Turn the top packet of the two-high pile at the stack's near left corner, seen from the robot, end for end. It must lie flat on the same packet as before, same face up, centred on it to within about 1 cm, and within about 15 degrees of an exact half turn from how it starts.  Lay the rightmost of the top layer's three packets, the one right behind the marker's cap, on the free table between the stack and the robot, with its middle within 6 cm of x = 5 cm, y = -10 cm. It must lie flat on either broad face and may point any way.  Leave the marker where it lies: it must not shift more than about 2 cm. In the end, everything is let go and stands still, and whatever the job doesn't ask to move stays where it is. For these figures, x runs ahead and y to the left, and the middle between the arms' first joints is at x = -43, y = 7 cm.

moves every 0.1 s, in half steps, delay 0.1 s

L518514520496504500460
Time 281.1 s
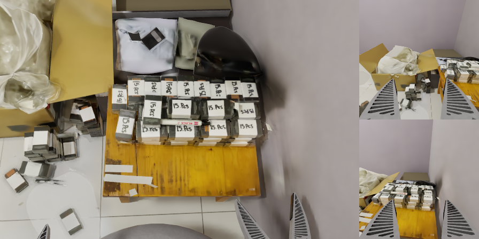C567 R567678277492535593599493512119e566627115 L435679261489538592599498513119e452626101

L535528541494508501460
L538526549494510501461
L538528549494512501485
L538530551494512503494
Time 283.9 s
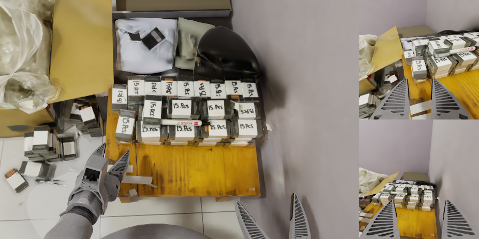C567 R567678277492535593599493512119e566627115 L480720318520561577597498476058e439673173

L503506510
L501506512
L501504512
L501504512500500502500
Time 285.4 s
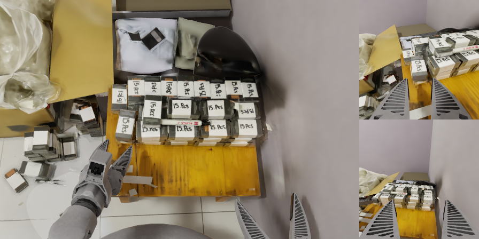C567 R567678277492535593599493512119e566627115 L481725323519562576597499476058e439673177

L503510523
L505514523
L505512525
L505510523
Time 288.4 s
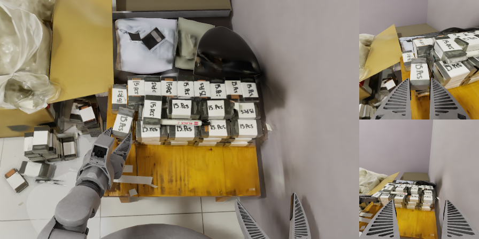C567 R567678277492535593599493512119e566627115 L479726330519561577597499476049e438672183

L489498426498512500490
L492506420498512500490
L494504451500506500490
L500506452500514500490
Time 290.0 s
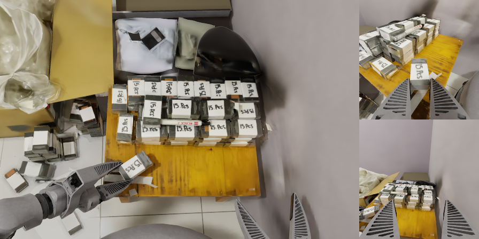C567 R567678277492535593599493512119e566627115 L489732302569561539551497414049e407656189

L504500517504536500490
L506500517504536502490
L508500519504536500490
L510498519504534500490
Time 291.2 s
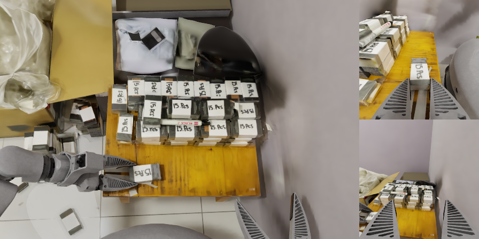C567 R567678277492535593599493512119e566627115 L493737301579561507511498401049e413645221

L493496511
L497496508
L499496506
L499496506
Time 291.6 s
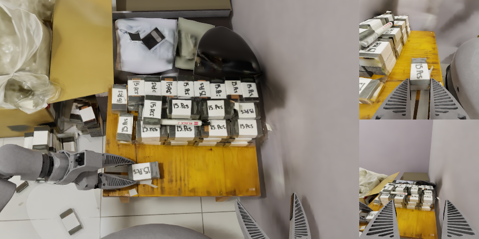C567 R567678277492535593599493512119e566627115 L493737302579561508512498401048e413644222

L500496504
L500498504
hold
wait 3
L500498500500500500533
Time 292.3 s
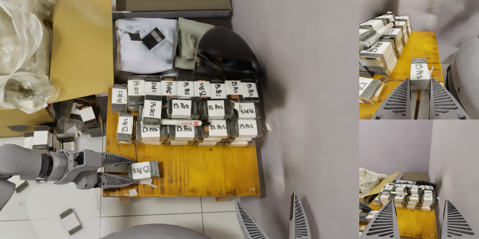C567 R567678277492535593599493512119e566627115 L492737303579561509512499401048e412643222

L500498500500500500533
L504496500499500508528
L504494500498500518505
L506494497496500530500e474472501
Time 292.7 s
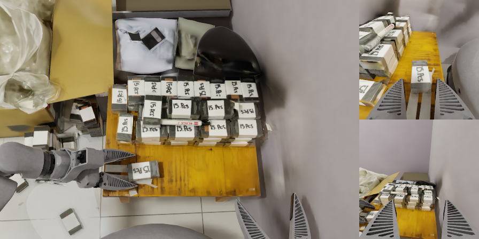C567 R567678277492535593599493512119e566627115 L494735304575565509512499401079e411642222

L508492497495500538500e480464516
L505480511497498540500
L506480513497498540500
L513482510497498540500
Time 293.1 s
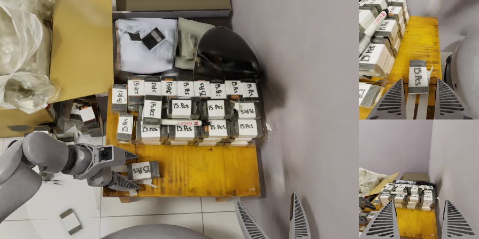C567 R567678277492535593599493512119e566627115 L496735303554584506514498401079e411636227

L517482510497500538500
L517484512499500538500e556456573
L516486514501498538500e567448575
L515482524506498537500
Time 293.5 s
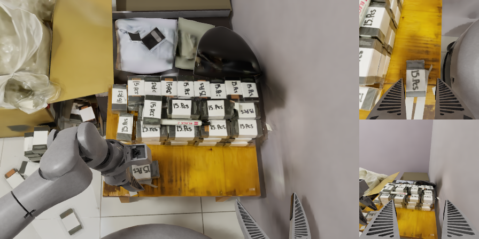C567 R567678277492535593599493512119e566627115 L499736301528596503514499401079e423630239

L515486522510498537500
L518492514508496537500
L521496511508496537500
L521496513508496535500e627456534
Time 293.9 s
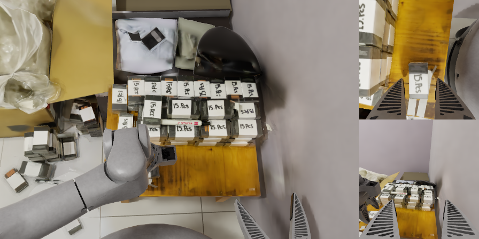C567 R567678277492535593599493512119e566627115 L500737304500600508515507401079e442623249

L523494511507496529500e620458521
L518490516507496523500
L517496508506496519500
L514500502504496519500
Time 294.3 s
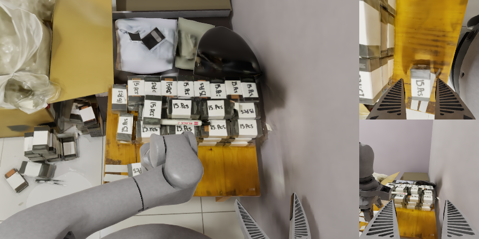C567 R567678277492535593599493512119e566627115 L502738305482598511516514402079e465618251

L514502500502496520500
L514500502504498519500e615484464
L516498500503500508500
L513492506
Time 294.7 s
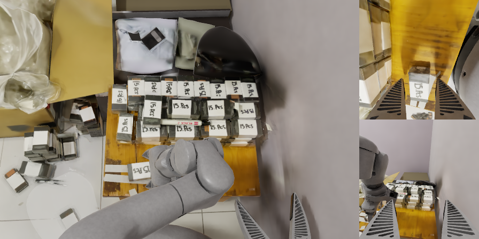C567 R567678277492535593599493512119e566627115 L504739305470595512516517403079e482616247

L502498504
hold
hold
hold
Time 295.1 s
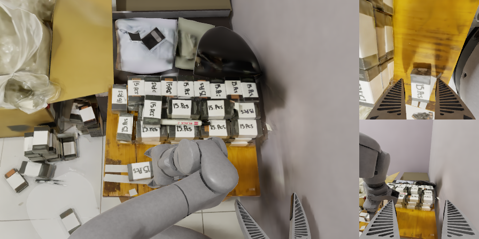C567 R567678277492535593599493512119e566627115 L504738306470595512516518403079e484615246

hold
L500500498500500500460
L500500498500500500460
L500500500500500500460
L498500500500500500460
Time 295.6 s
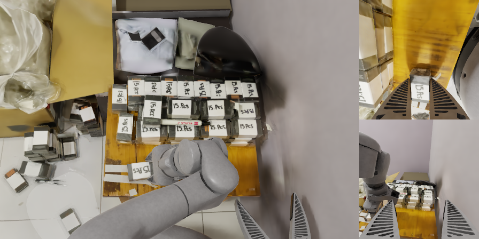C567 R567678277492535593599493512119e566627115 L504738306470595512516518403046e483615246

L498500500500500500460
L500500500500500500460
L494488497500516500490
L491476495500530500490
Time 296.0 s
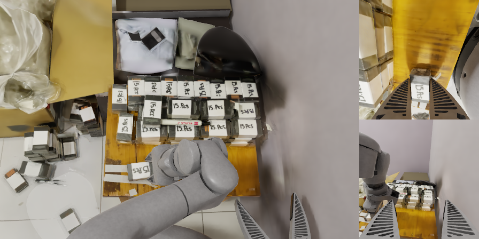C567 R567678277492535593599493512119e566627115 L505738305471595514511517402046e479614248

L476476501500536502490
L473484503500536500490
L475488505500538500490
L473490507502538500490e433464518
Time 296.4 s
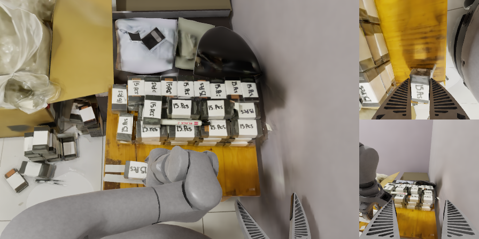C567 R567678277492535593599493512119e566627115 L501735303475595520486516402046e464610254

L475490507502538500490e438462515
L477486505502538500490
L477488505502538500490
L477488505500538500490
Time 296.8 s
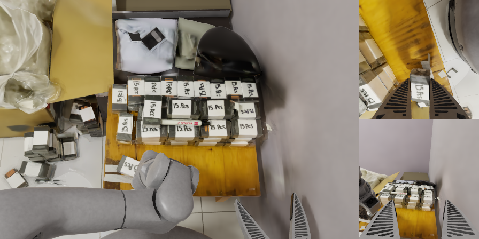C567 R567678277492535593599493512119e566627115 L496734303482595526460517410046e451604256

L479488506500538500490
L479488506502538498490
L479488506502538498490
L477488503500538500490
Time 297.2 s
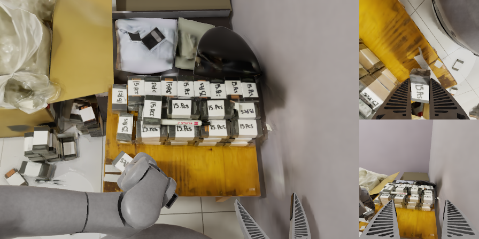C567 R567678277492535593599493512119e566627115 L492733302490595530437517424046e440597255

L481486506500538500490
L481486508502538498490
L480488512502538498490
L480488514500538500490
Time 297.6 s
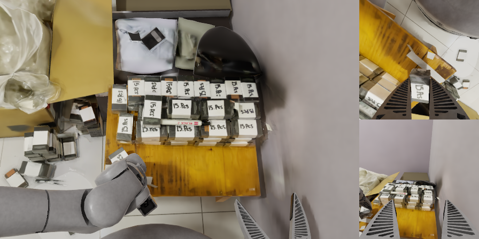C567 R567678277492535593599493512119e566627115 L487731303499595532419517444046e431591253

L481486520500538500490
L481486526502536500490
L482486536502536500490
L482486546502538500490e487484492
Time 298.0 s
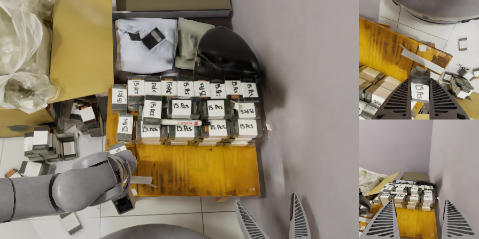C567 R567678277492535593599493512119e566627115 L484729307508595531407518468046e427585251

L481484556502538500490e496490498
L481488556500536500490
L483488558500536502490
L486492551500534502490
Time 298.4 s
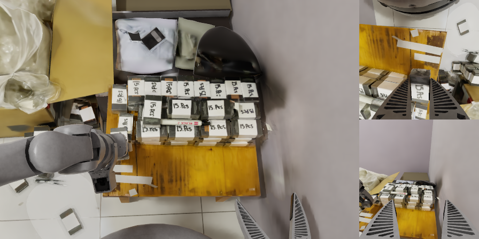C567 R567678277492535593599493512119e566627115 L481727318516595528402519494046e428583251

L490494535500524502490
L495502526500512502490
L501506524500506502490
L502508520
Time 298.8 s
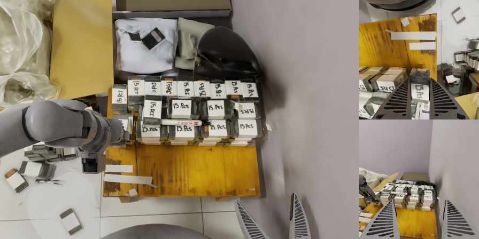C567 R567678277492535593599493512119e566627115 L479726326519595527402518505046e433584253

L504506517500506502490
L503506512
L503506508e508514503
L503506506
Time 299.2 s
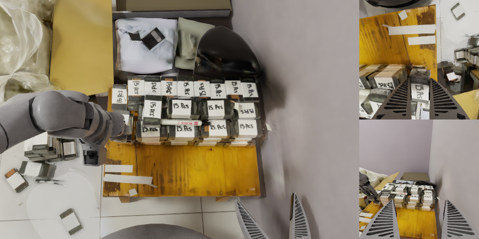C567 R567678277492535593599493512119e566627115 L481726330519595526402518507046e437586254

L498510504498502500490
L499506506
L501504508500504502490
L502504504
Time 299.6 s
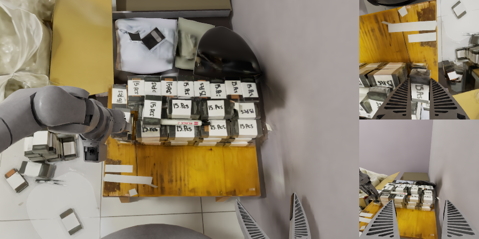C567 R567678277492535593599493512119e566627115 L480727331519595526402518508046e438588255

L500504498
L498504496
L498502496
L500502496
L498504496
L498502498
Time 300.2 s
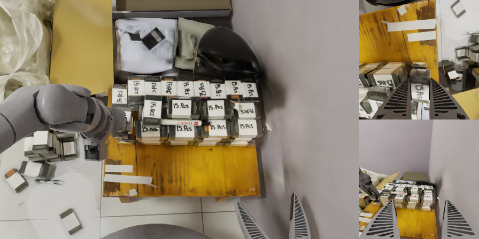C567 R567678277492535593599493512119e566627115 L480727332519595526402517508046e439588255

hold
hold
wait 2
L504508500
L506512503
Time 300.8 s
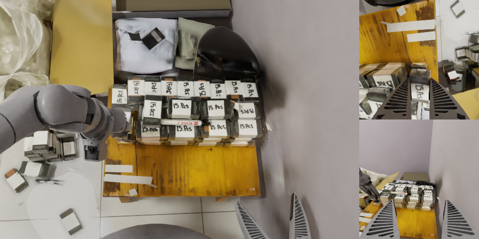C567 R567678277492535593599493512119e566627115 L481728331519595525402517509046e440589255

L507512505
L505510505
L506508503
L504508502
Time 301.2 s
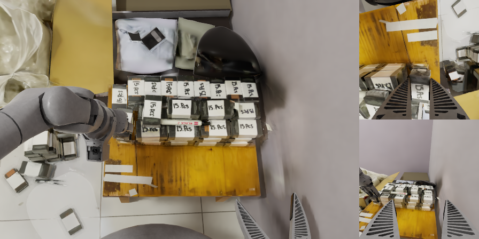C567 R567678277492535593599493512119e566627115 L482730332519595525402517509046e441590256

L502510502
L502508502
L500504500
hold
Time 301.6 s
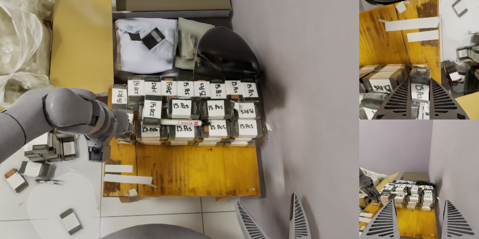C567 R567678277492535593599493512119e566627115 L482731332519595525402517509046e442592256

hold
hold
L500500502500500498514
L500500502500500498510
L498500502500500500509
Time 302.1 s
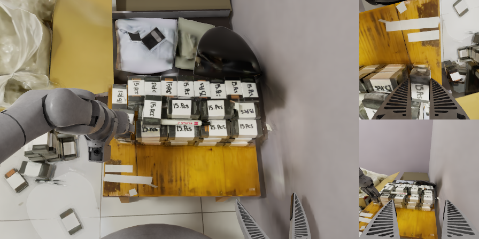C567 R567678277492535593599493512119e566627115 L482731332520595525402518509053e442592256

hold
hold
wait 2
L495472491
L488446484
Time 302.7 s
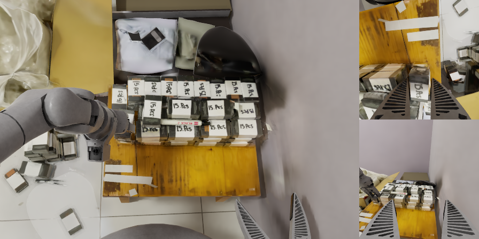C567 R567678277492535593599493512119e566627115 L482730330520595525402518510054e439589255

L472428479
L463424469
L447426457
L438428450
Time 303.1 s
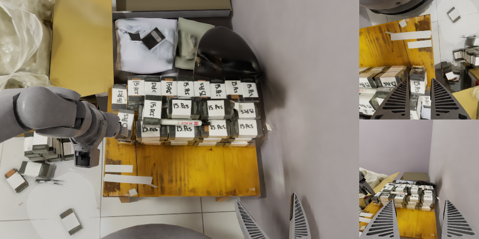C567 R567678277492535593599493512119e566627115 L475717323520595524402518510054e429579251

L459454473e436470464
L486478500e472494484
hold
L498502496
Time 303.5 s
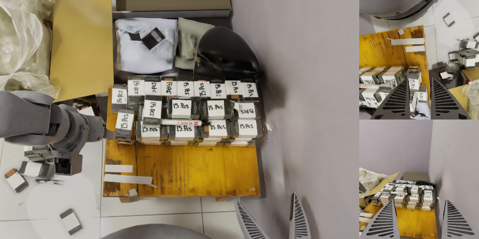C567 R567678277492535593599493512119e566627115 L470711320520595525402518509054e420574246

hold
hold
hold
hold
R493510527498498500460
